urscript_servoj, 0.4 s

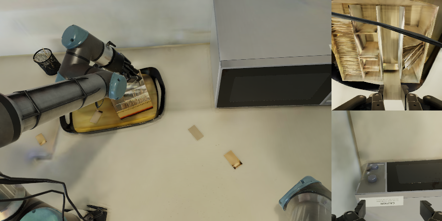R joints 44 -127 111 -94 -70 -40, 368 -459 430, 47 0 -88, 3 100 1, 87. L joints 70 -73 114 -152 -109 43, 579 237 121, 19 -43 -88, 91 41 0, 31. Camera 7 0 876, 47 13 -87, 6 -99 -11
servoj([0.7676, -2.2248, 1.9299, -1.6384, -1.2269, -0.7067]) # right
rq_move(0) # right
servoj([1.2228, -1.2679, 1.9959, -2.6513, -1.9100, 0.7480]) # left
rq_move(164) # left

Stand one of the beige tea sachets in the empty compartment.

servoj([1.2225, -1.2179, 2.0212, -2.7285, -1.9094, 0.7469]) # left
rq_move(254) # left
